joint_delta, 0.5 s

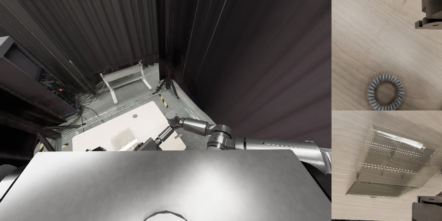R joints -65 130 -133 20 79 -71 23, 184 150 140, 33 41 -85, 38 -88 -28, 123, tips -62 -29 152, -102 -168 146, -78 -190 142, -6 -89 63. L joints -35 -98 -149 94 -125 -90 -54, 133 445 83, -13 -7 -99, 99 5 -13, 66, tips -58 74 134, -70 148 128, -48 174 130, -11 105 31. Torso joints 11. Base. Camera 59 -1 796, 57 0 -82, -1 -100 0

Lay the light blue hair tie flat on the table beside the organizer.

R500500500500500500500501t500500500i500500500m500501500r500500500 L637448466673399513431544t498483509i486527502m486527497r500500500
